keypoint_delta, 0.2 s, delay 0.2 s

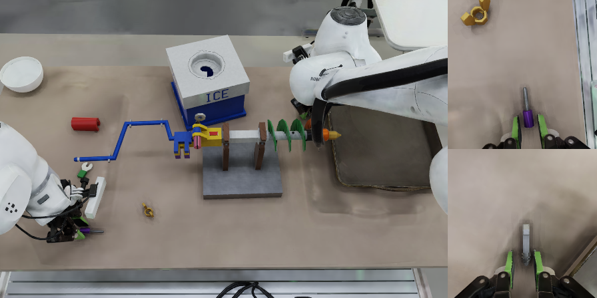R 245 843 619, -1 100 4, 87 -1 49, 27. L -314 840 281, 19 97 -12, -1 -12 -99, 23. Camera 858, 1 86 51, 100 -2 0

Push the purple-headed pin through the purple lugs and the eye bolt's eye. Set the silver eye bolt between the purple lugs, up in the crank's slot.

R503501501503500502496500497 L500500500500500500500500500
